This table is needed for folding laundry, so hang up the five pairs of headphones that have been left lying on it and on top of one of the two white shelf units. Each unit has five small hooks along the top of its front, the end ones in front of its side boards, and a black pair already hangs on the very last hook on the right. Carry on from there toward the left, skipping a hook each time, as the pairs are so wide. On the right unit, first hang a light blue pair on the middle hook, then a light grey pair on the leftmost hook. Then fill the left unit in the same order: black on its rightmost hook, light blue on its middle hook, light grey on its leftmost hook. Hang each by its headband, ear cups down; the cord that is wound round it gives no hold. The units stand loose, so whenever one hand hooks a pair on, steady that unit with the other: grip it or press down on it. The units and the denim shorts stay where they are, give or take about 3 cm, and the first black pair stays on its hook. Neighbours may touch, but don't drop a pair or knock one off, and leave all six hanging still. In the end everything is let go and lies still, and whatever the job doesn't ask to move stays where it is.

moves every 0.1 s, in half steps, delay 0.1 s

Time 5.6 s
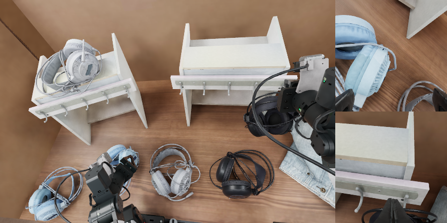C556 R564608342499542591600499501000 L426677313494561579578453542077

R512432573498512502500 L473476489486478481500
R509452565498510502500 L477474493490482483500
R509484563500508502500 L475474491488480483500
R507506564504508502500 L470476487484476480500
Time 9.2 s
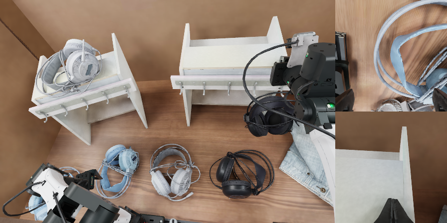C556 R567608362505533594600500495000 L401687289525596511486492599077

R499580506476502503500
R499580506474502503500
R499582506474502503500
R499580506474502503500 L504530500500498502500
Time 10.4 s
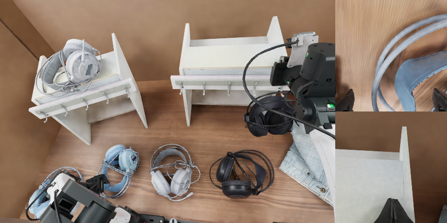C556 R567608362505533594600500495000 L403704289522597511482493598077

R499582506474502503500 L519524504
R499580508474502503500 L515520506
R499580508474502503500 L513518507
R499580508474502503500 L515520506
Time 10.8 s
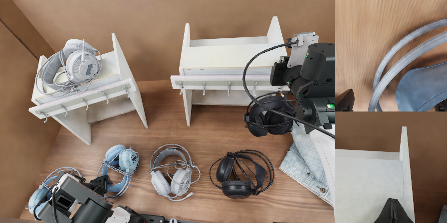C556 R567608362505533594600500495000 L404708289522597511481493598077

R499580506474502503500 L517518504
R499580508474502503500 L515516506
R499580508474502503500 L515514504
R499580508474502503500 L513510505
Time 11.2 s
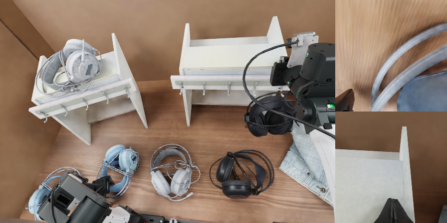C556 R567608362505533594600500495000 L405711289522597510481494598077

R499580508474502503500 L511506505
R499580508474502503500 L511504507
R499580506476502503500 L509502507
R499580508474502503500 L509500505
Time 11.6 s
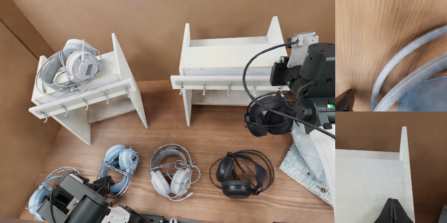C556 R567608362505533594600500495000 L405712289523597510481494598077

R499582508474502503500 L509498505500506500460
R499580508474502503500 L509496505502506500460
R499580508474502503500 L506496501500504500460
R499580508474502503500 L502496502502502500460
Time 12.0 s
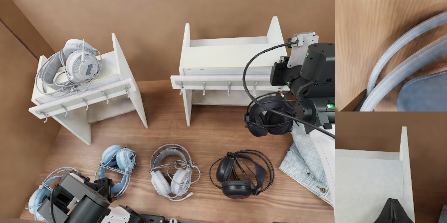C556 R567608362505533594600500495000 L406713290522597509482495598045

R499580508474502503500 L502496502502502500460
R499580508474502503500 L502496502502502500460
R499580508474502503500 L502496504
R499580508474502503500 L502496504
R499580508474502503500 L502496502
R499580508474502503500 L500496502
R499580508474502503500 L500496504
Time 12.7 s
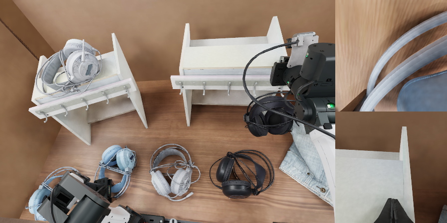C556 R567608362505533594600500495000 L406713290522597509482495598045

R499580508474502503500 L500496504
R499580508474502503500 L498496504
R499580508474502503500 L498496504
R499580508474502503500 L499496506
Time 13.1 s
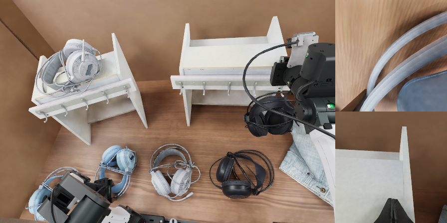C556 R567608362505533594600500495000 L406712289523597508483495598045

R499580508474502503500 L499498506
R499580508474502503500 L499498506
R499580508474502503500 L499498506
R499580508474502503500 L498498504
R499580508474502503500 L498498504
R499580508474502503500 L498498504
R499580508474502503500 L498498504
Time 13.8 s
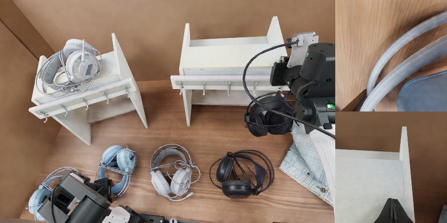C556 R567608362505533594600500495000 L406712289522597509483495598045

R499580508474502503500 L498498504
R499580508474502503500 L498498504
R499580508474502503500
R499580508474502503500
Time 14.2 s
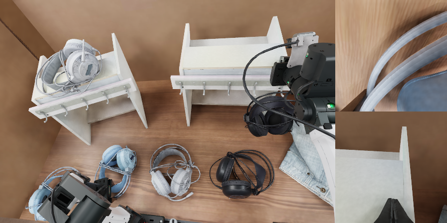C556 R567608362505533594600500495000 L406712289523597509483495598045

R499580508474502503500
R499580508474502503500 L495472507500504504490
R499580508474502503500 L493444511501506506490
R499580508474502503500 L489422525504518518490
R499580508476502503500 L484416536507526527490
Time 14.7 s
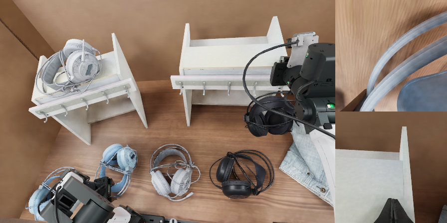C556 R567608362505533594600500495000 L408707290524597508486495599045

R499580508474502503500 L492426537508534531490
R499582506474502503500 L496438535506536534490
R499580508474502503500 L500450532504536534490
R499580508474502503500 L499454530504536536490
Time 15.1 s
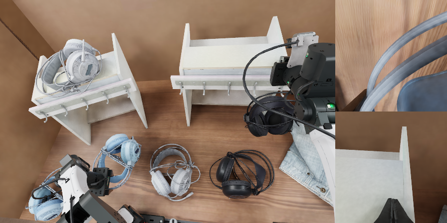C556 R567608362505533594600500495000 L409695297511599512507487599045

R499580508474502503500 L499458530506534536490
R499580508474502503500 L500458532506534538490
R499580508474502503500 L502458534508534537490
R499580508474502503500 L502456536510532537490
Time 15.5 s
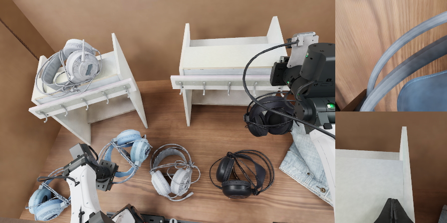C556 R567608362505533594600500495000 L413689302499599516531486594045

R499580508474502503500 L500456538512532539490
R499580508474502503500 L501454540515530541490
R499580508474502503500 L503452540517530540490
R499580508474502503500 L503450540519528540490
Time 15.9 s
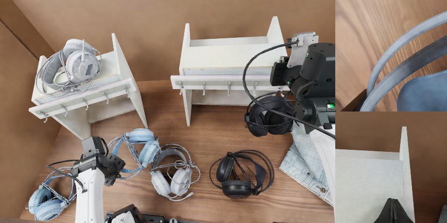C556 R567608362505533594600500495000 L418684307488596524554486583045

R499580508474502503500 L504450540519526540490
R499580508474502503500 L504448540519526542490
R499580508474502503500 L506446538521524542490
R499580508474502503500 L506444538523522542490
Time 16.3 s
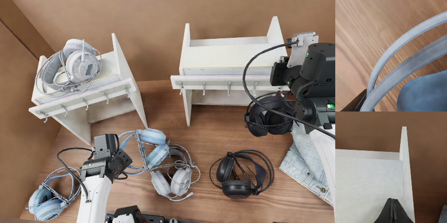C556 R567608362505533594600500495000 L423678313480591537574489567045

R499580508474502503500 L508440537525520541490
R499580508474502503500 L508440539525520543490
R499580508474502503500 L508436539525518543490
R499580508474502503500 L510434537527516543490
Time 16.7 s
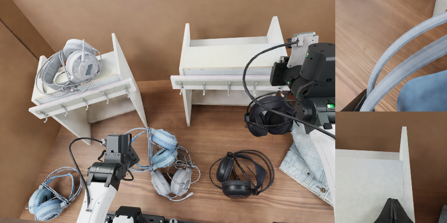C556 R567608362505533594600500495000 L430672318475582552587496548045

R499580508474502503500 L514428539527516543490
R499580508474502503500 L517422540531516543490
R499580508474502503500 L519418542531516543490
R499580508474502503500 L523416542531516543490
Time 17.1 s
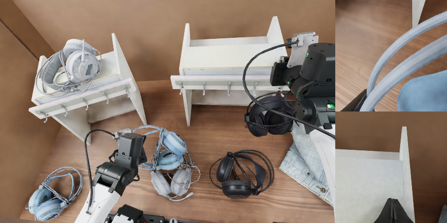C556 R567608362505533594600500495000 L438665323473572565595509530045

R499580508474502503500 L529416541531516543490
R499580508474502503500 L535418540529516543490
R499580508474502503500 L539422538527514543490
R499580508474502503500 L542420537527514543490
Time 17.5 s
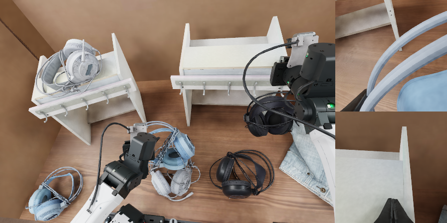C556 R567608362505533594600500495000 L448657328476559577596524511045

R499580508474502503500 L519436528524504532490
R499580508474502503500 L523436526521504530490
R499580508474502503500 L533434526522506532490
R499580508474502503500 L531440525521502526490
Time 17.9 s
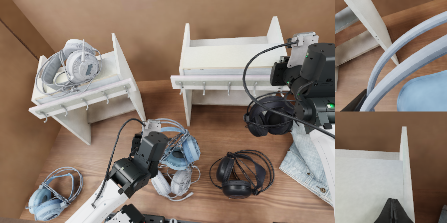C556 R567608362505533594600500495000 L456652331480550584592539499045

R499580508474502503500 L533440522521504528490
R499580508474502503500 L541438522521506530490
R499580508474502503500 L534442520521502524490
R499580508474502503500 L538444518519504526490
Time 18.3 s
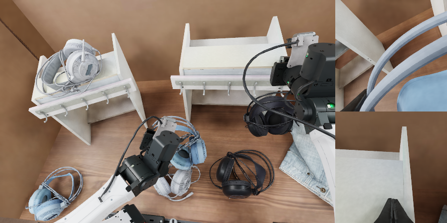C556 R567608362505533594600500495000 L467647334485543589585551489045

R499580508476502503500 L546442517521504530490
R499580508474502503500 L540446516521502526490
R499580506474502503500 L542448513519502528490
R499580508474502503500 L548448511519504530490
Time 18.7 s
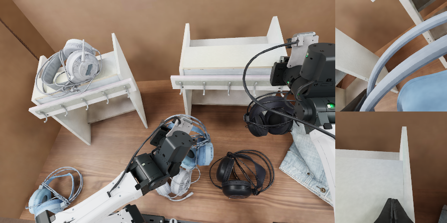C556 R567608362505533594600500495000 L477643335492537592576563482045

R499580508474502503500 L544450511519502526490
R499580508476502503500 L547452509519502528490
R499580508474502503500 L551454506519502530490
R499582506474502503500 L547456507519500526490
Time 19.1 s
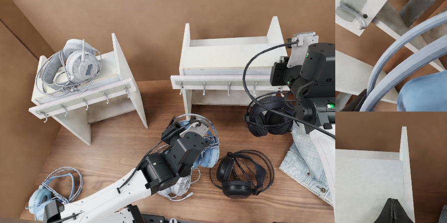C556 R567608362505533594600500495000 L488640335498532595564574477045

R499580508474502503500 L549458503519500528490
R499580508474502503500 L553458502519502530490
R499580508474502503500 L546462501517500528490
R499580508474502503500 L550466500518500530490
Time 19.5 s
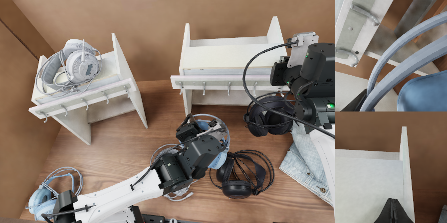C556 R567608362505533594600500495000 L501637334505527596549583474045

R499580508474502503500 L556466500519500530490
R499580508476502503500 L552468500519498528490
R499580508474502503500 L549472503517498528490
R499582506474502503500 L543472507517496528490
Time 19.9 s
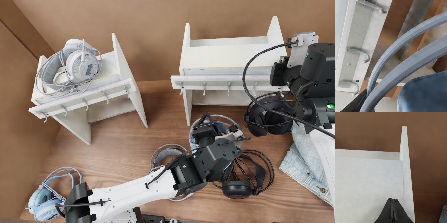C556 R567608362505533594600500495000 L513636332512522597534591475045

R499580508474502503500 L541472509517496524490
R499580508474502503500 L525476509514492519490
R499580508474502503500 L510478521512488513490
R499580508474502503500 L501478530509486507490
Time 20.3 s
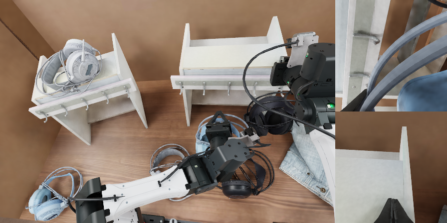C556 R567608362505533594600500495000 L521634333516519597521595478045

R499580508474502503500 L498478534508486503490
R499580508474502503500 L498480532508486501490
R499580508474502503500 L494482537508486499490
R499580508474502503500 L492484537506486499490
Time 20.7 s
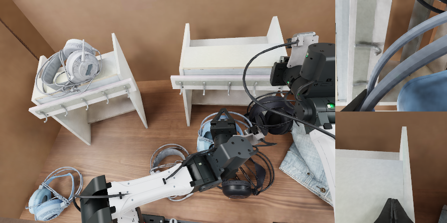C556 R567608362505533594600500495000 L524633334517518597518596480045

R499580508474502503500 L490484535506486499490
R499580508474502503500 L492482535506486497490
R499580508476502503500 L491484531506486497490
R499580508474502503500 L489484527506484497490
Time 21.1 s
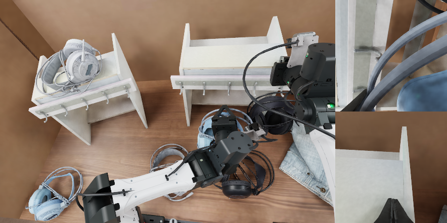C556 R567608362505533594600500495000 L525633337517517597516597480045

R499582506474502503500 L486484522506484497490
R499580508474502503500 L484484522506484495490
R499580508474502503500 L482484520506484495490
R499580508474502503500 L482484520506484495490
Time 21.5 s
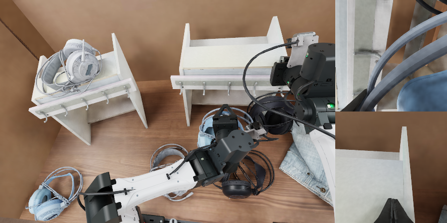C556 R567608362505533594600500495000 L526633338517517597516597480045

R499580508474502503500 L482488516504484496490
R499580508474502503500 L485492510504488498490
R499580508474502503500 L489496505502492498490
R499580508474502503500 L492500503
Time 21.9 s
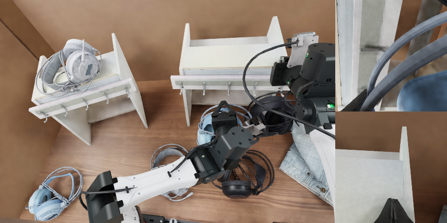C556 R567608362505533594600500495000 L524631340512515598518597483045

R499580508474502503500 L496502502
R499580508474502503500
R499580508474502503500
R499580508474502503500
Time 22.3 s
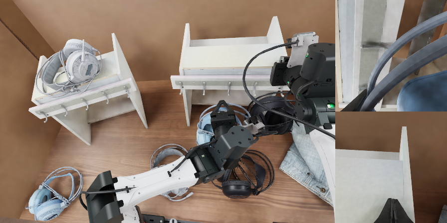C556 R567608362505533594600500495000 L523631340511515598519597484045

R499580508474502503500
R499580508474502503500
R499580508474502503500
R499580506474502503500 L502502520500500498490
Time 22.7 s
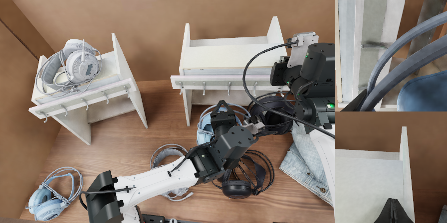C556 R567608362505533594600500495000 L523631340511515598519597484045

R499580508474502503500 L503500540500498496490
R499580508474502503500 L507500558
R499580508474502503500 L511496559501502494490
R499580508474502503500 L516494553501506494490
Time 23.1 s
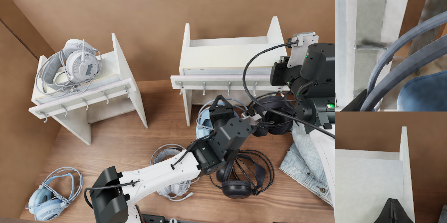C556 R567608362505533594600500495000 L522632348507515599521596484045

R499580508474502503500 L517496544500508498490
R499580508474502503500 L517494528500508500490
R499580508474502503500 L516494520500508502490
R499580508474502503500 L516494516500508502490
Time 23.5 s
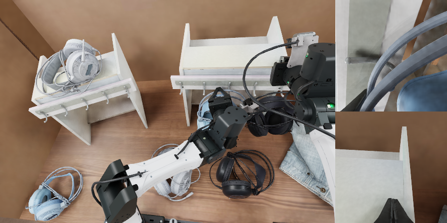C556 R567608362505533594600500495000 L523632355507515599524596484045

R499580508474502503500 L513502513500508502490
R499580508474502503500 L511508507500506502490
R499580508474502503500 L512512499502506502490
R499580508474502503500 L509518495500506502490
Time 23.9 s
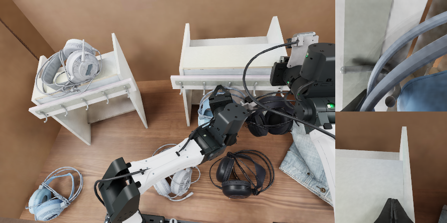C556 R567608362505533594600500495000 L524633357508515599524596484045

R499580508474502503500 L507522493500506504490
R499580508474502503500 L507528491498506504490
R499580508474502503500 L507534491499506506490
R499580508474502503500 L507534491497506508490
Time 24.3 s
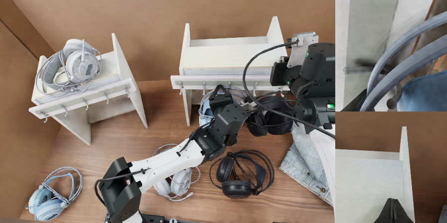C556 R567608362505533594600500495000 L524632357508513599526595486045

R499580508474502503500 L507534489495506509490
R499580508474502503500 L507534489495506511490
R499580508476502503500 L507532489495506509490
R499580508474502503500 L507532491495506511490
R499582506474502503500 L507532491495506509490
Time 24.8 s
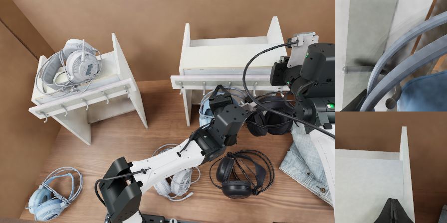C556 R567608362505533594600500495000 L524633357508513599527595486045

R499580508474502503500 L505526491497506508490
R499580508474502503500 L503516494499504506490
R499580508474502503500 L502516496499502506490
R499580508474502503500 L500514496497502506490
